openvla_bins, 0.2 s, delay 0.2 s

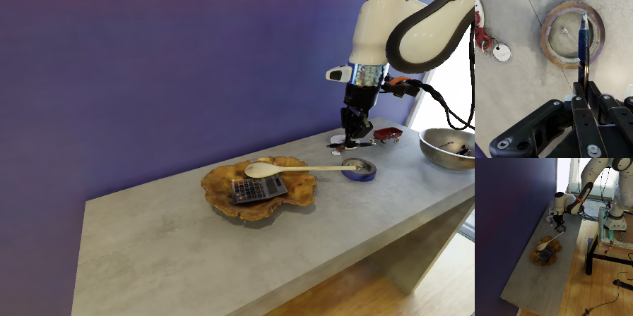R 319 -44 654, 6 84 54, 4 54 -84, 11. Camera 442, -4 -84 -54

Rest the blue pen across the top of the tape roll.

131 141 138 128 130 130 0
